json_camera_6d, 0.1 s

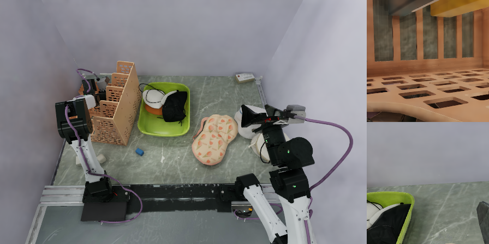R 244 -49 658, -15 -93 33, 95 -4 30, 90. L -366 -113 1124, 40 -24 89, 89 -12 -44, 0. Camera 957, 4 -52 -85
{"right": {"position": [0.244, -0.049, 0.658], "rotation": [0.270, -0.354, -0.895, 0.952, -0.042, 0.304], "gripper": 0.090}, "left": {"position": [-0.366, -0.113, 1.124], "rotation": [-0.212, -0.964, -0.161, 0.892, -0.123, -0.436], "gripper": 0.000}}

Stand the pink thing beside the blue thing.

{"right": {"position": [0.244, -0.049, 0.658], "rotation": [0.270, -0.353, -0.896, 0.952, -0.042, 0.304], "gripper": 0.090}, "left": {"position": [-0.377, -0.117, 1.113], "rotation": [-0.168, -0.970, -0.178, 0.927, -0.094, -0.363], "gripper": 0.000}}
